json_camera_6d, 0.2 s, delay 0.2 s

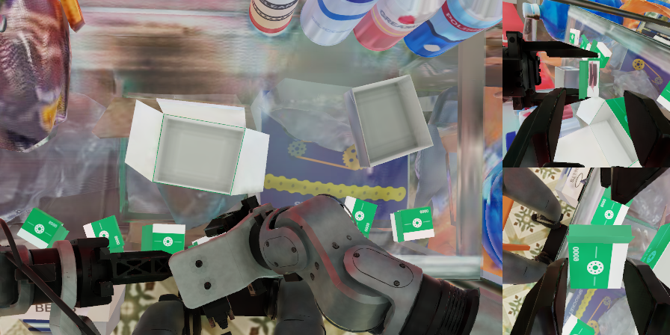R -33 88 599, -49 20 85, -35 -94 2, 37. L -87 98 572, 85 1 53, -52 18 83, 45. Camera 699, 5 -1 -100
{"right": {"position": [-0.033, 0.088, 0.599], "rotation": [-0.796, 0.287, -0.532, -0.349, -0.937, 0.016], "gripper": 0.037}, "left": {"position": [-0.087, 0.098, 0.572], "rotation": [0.088, 0.984, -0.156, -0.523, 0.178, 0.833], "gripper": 0.045}}

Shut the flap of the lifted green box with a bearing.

{"right": {"position": [-0.033, 0.088, 0.598], "rotation": [-0.794, 0.286, -0.536, -0.348, -0.937, 0.016], "gripper": 0.026}, "left": {"position": [-0.070, 0.097, 0.583], "rotation": [0.086, 0.983, -0.163, -0.514, 0.184, 0.838], "gripper": 0.045}}
